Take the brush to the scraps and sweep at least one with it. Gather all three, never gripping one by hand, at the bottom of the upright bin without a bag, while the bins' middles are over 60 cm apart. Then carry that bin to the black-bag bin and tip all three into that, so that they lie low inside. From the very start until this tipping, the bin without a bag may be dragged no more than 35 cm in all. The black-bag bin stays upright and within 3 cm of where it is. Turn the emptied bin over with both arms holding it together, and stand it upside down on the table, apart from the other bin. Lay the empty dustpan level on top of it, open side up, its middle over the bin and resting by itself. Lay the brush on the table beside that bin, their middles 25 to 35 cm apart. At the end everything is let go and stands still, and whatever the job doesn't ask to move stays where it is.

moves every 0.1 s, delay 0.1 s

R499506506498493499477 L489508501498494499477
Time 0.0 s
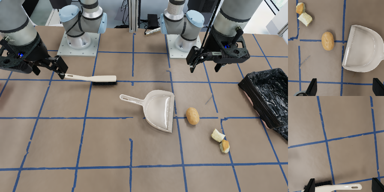C560 R422624337499600503401499516088 L560613339502600498400502494088

R498512512497486497477 L477516502497487497477
R497523524494472494477 L455532504493475495477
R496533534491460492490 L436544507490465492490
R495540542489451490490 L422555508488457491490
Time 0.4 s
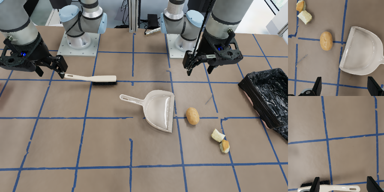C560 R422626339501600501400501505070 L555617340505600496401504484070

R494545548488445489500 L413561510487453490500
R494547550487443488500 L408565510486450490500
R494548551487441488500 L406567511486449489500
R494549552487441488500 L405567512485449489500
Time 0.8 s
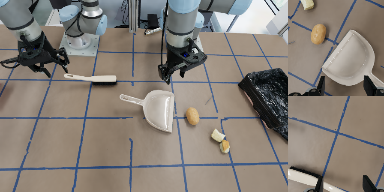C560 R420637350512599494408509462065 L535630341516598490415509448065

R494549552486441487500 L405568512485448489500
R495549552486441487500 L404568512485448489500
R495549552486441487500 L404567511485448489500
R495549553486441487500 L415559510487455490500
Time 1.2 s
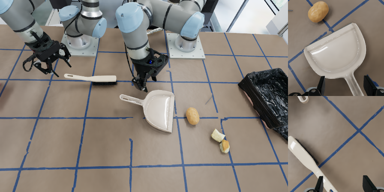C560 R418648363526596493438511422065 L512647344530595489446507416065

R495549553486441487500 L427551509489461491500
R495543547488448489500 L449536507492473494500
R496537541490455490500 L468523505495483496500
R497525528493469493500 L483512503497491498500
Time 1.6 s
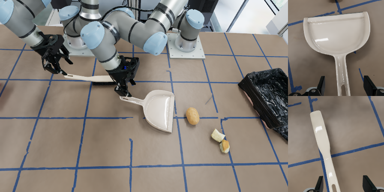C560 R417660375538593499483505402065 L494659346540591492477502403065

R499516518495480496500 L492506501498496499500
R500508510497489497500 L496502500
R500504505499495499500 L498501500
R500502502
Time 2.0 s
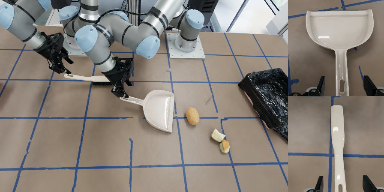C560 R416665380541591502503501400065 L491662347541591493482500402065

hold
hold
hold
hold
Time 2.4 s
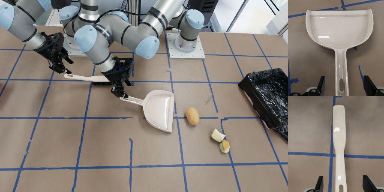C560 R416665381542591503505501400065 L491662347542591492482500402065

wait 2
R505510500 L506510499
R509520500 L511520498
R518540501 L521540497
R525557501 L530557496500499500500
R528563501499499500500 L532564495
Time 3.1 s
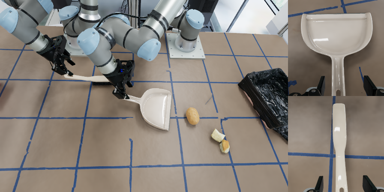C560 R418670381542591503505501400065 L493666346541591492482500402065

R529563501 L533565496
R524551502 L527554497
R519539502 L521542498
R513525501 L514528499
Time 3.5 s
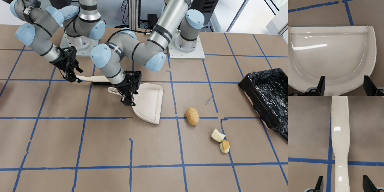C560 R424684381541591503505501400065 L500680345541591492482499402065

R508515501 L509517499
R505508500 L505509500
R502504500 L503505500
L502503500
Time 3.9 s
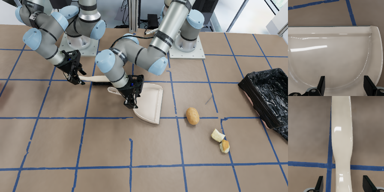C560 R427689382541591503506500400065 L503685345541591492482499402065

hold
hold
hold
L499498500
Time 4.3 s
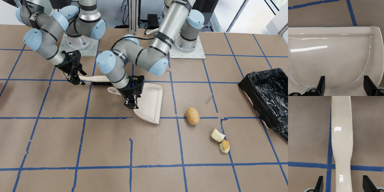C560 R427689382542591503506500400065 L503686345542591493483500402065

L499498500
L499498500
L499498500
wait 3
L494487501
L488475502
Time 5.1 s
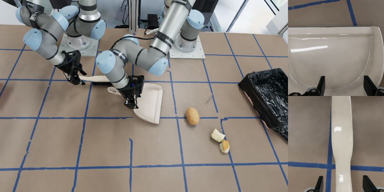C560 R427689382542591503506500400065 L503686345542591493483500402065

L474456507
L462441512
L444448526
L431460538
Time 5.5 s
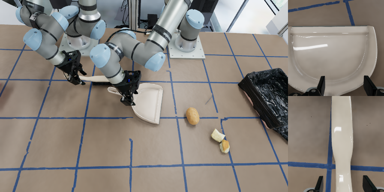C560 R427689382542591503506500400065 L499679345542591492483500402065

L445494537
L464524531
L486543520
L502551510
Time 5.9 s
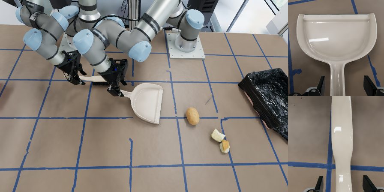C560 R427689382542591503506500400065 L485672354541591492483499402065

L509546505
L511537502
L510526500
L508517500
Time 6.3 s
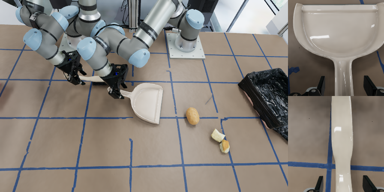C560 R427689382542591503506500400065 L485683356541591492483499402065

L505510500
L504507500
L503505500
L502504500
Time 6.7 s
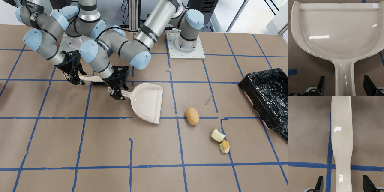C560 R427689382542591503506500400065 L486685356541591492483499402065

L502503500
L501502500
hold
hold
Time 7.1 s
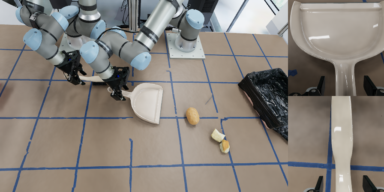C560 R427689381542591503506500400065 L487686356541591492483500402065

hold
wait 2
R500500500500500500460 L500499500500499500460
R500500500500500500460 L500499500500499500460
R500500500500500500460 L500499500500499500460
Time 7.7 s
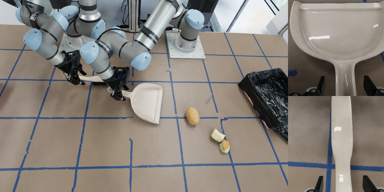C560 R427689381542591503506500400065 L487686356542591493483500401065

hold
R500500500500500500460 L499500500500500500460
R500500500500500500463 L500500500500500500464
R500500500500500500475 L500500500500500500470
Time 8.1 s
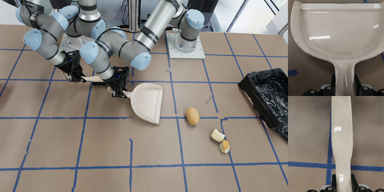C560 R427689381542591503506500400025 L487686356542591493483500401031

R500500500500500500475 L500500500500500500470
R500500500500500500475 L500500500500500500470
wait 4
R500485500 L499491500500500498490
R500471500 L498481500500500496490
R501444499 L503461503499504492490
R501422498500501500490 L508445505498507488490
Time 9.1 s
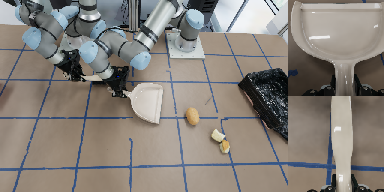C560 R427687381542591503506500400025 L487684356543590493484500401031

R501428496500503500490 L534443512497519490490
R502441494500505499490 L558447517497530492490
R503461492500507499490 L581458522498539495490
R503478490500508499490 L596468525499545497490
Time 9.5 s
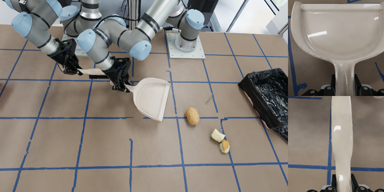C560 R427672381542591502504500400025 L491673357549586488475500403031

R503489488500508500490 L606475525499547498490
R502495488500508500490 L610479526500548499490
R502498487500508500490 L613481525500548499490
R502500487500508500490 L613482523500548499490
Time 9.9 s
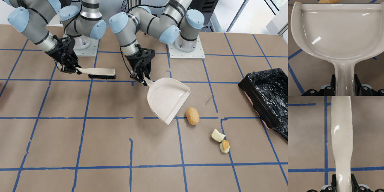C560 R428667378542591499497500400025 L517665363540586468437501422031

R502500487500508500490 L613483521500548500490
R502500487500508500490 L613484519499548500490
R503500487500508500490 L614484517499548500490
R504501487500508500490 L616483515499549500490
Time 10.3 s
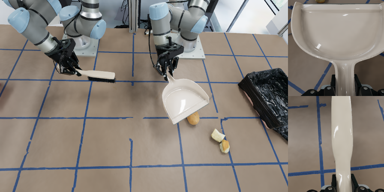C560 R428667375542591496490501400025 L544661368525587457413501451031

R509501485500508500490 L619484513498550500490
R515501484500509500490 L619485511498551500490
R514501487500507500490 L600487509497543500490
R528501482500509500490 L605488507497545500490
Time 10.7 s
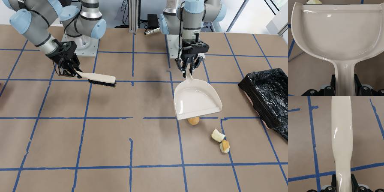C560 R430667372541591494483501401025 L566659370509588453402501481031

R524500486500507500490 L586490505496537500490
R538500481500509500490 L594490503496539500490
R557501475500511500490 L593494502496539500490
R576501469500513500490 L593497500496538500490
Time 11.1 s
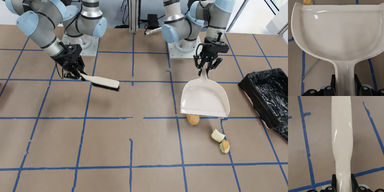C560 R436667368541591491477501403025 L586658371495588453401500510031

R593502465500515500490 L582502499497533501490
R603502463499515500490 L571507499497528501490
R609502463499515499490 L557510499498522501490
R612502464499515499490 L545513499498518501490
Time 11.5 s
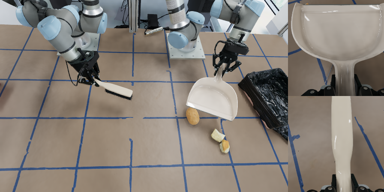C560 R456668359539591487466501406025 L605658371482587454407500537031

R586501473500511499490 L530510499499512500490
R560501482500508499490 L519508500499508500490
R535500490500504500490 L510504500500504500490
R518500495 L505502500
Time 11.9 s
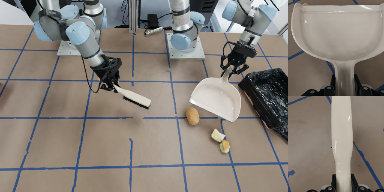C560 R477668352538591482457501410025 L613660371476586456412500548031

R508500498 L502501500
R504500499
hold
hold
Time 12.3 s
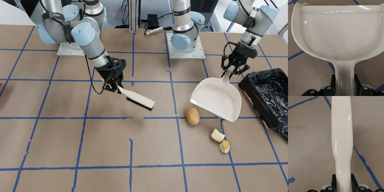C560 R481668351538591482455501410025 L614661371475586456413500549031

hold
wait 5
R526500492500504500490 L506503499500503500490
R554501483500507500490 L513508499500506500490
R579501473500510500490 L520511498500509500490
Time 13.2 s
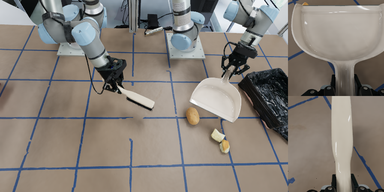C560 R482668351537591482455501411025 L615661371475587456413500549031

R597502468500512500490 L524514498500510500490
R606502465500514500490 L526516498500511500490
R611503464500514500490 L527517498500511500490
R613503464500514500490 L528517498500511500490
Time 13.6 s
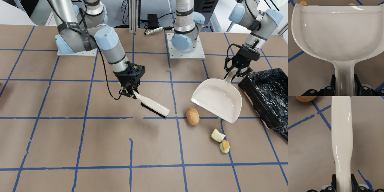C560 R503668344535591478447501415025 L620664370472587458417500556031

R614503464499514499490 L528517498500512500490
R611509465499514499490 L527521498501511500490
R608514466500514500490 L526525497502511499490
R585535474500511500490 L519538497504509497490
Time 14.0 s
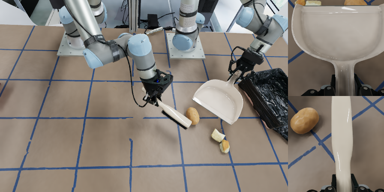C560 R526669336533591475438501421025 L625667370469587461422500562031

R562555481500508500490 L513550496506506494490
R540560491500505500490 L506551496507504494490
R524560497 L501549496507502494490
R524544510 L498536497505501496490
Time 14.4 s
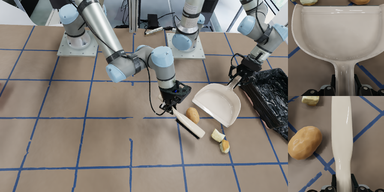C560 R546679329531591472431501427025 L630678369470589467426500568031

R528529522 L498524498503501497490
R533516531 L498514499
R538508537 L498508500
R540503540 L499505501
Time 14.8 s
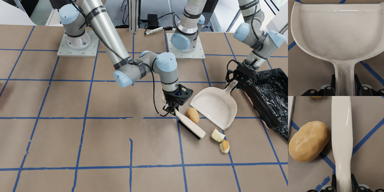C560 R552688333531591472431501428025 L630685368472591470427500568031

R541500542 L499503501
R542498543 L499502501
R542497543
R542497543
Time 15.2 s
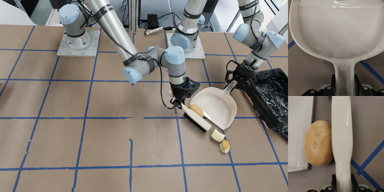C560 R560688342531591471431501428025 L630685368472591470427500568031

R542497545
R538498541
R531497533
R523499524
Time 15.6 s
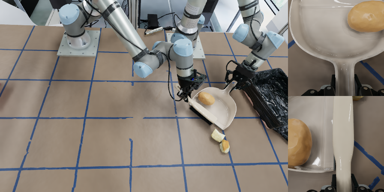C560 R570686352530591471431500428025 L630686369472591470427500569031

R517500518
R511502513501499500474
R507502508501499500473
R505502506500499500473
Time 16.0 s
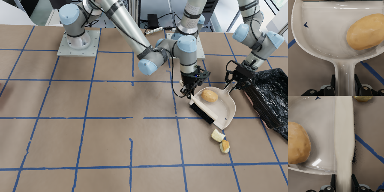C560 R574686356530591471430500428027 L630686369472591470427500569031

R504502505
R503502504
R503502504
R503503504
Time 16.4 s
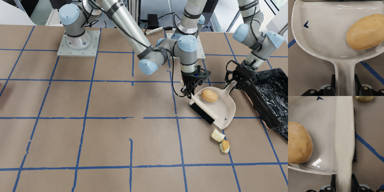C560 R575686357530591471431500428027 L630686369472591470427500569031

R503503504
R503503503
R503503503
R502503503
R502502504
R502502504
R502502504
R502502504
R496492497 L501491500499500502490
R490482490 L501483501497500503490
R478462476 L503467501495499505490
R468445461 L505453501492499506490
R471444441500498500475 L508451496492497506490
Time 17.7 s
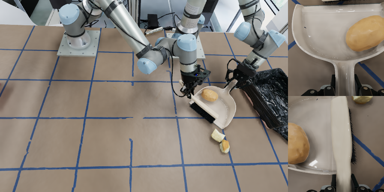C560 R573683356530591471431500428025 L629684369470591470427499569031

R477447424500496500476 L510454491493495506490
R492463409500493500476 L511467484495493504490
R504478400500491500476 L512478479497491502490
R514492395500489500490 L513488475498489501490
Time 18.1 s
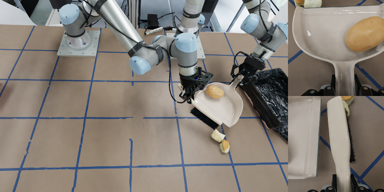C560 R567669338531591472433500426024 L631673367466587463425499566031

R519501392500488500490 L513494472499488500490
R521511394500488500490 L512502471501488499490
R522519398500489500490 L511509471502488498490
R517539421500491500490 L508525475505491496490
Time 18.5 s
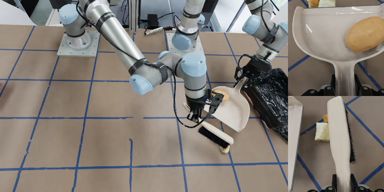C560 R571668312534591475441500420024 L634671361470586460419499559031

R512557444500494500490 L505539480507494494490
R508562468500496500490 L503543486507496494490
R505561484 L501544491507498494490
R511545504 L500532495505499496490
